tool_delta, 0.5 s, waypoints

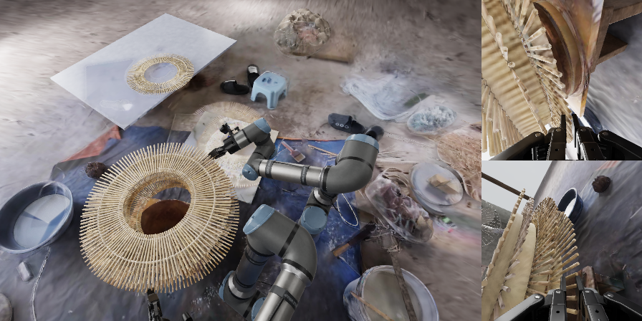R -172 882 588, -86 39 -33, 17 83 53, 15. L -310 880 57, -48 41 77, -14 84 -53, 11. Camera 1284, -1 83 55, 100 1 0

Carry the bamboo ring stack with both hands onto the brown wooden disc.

R472491526501500499485 L488533483500499498489
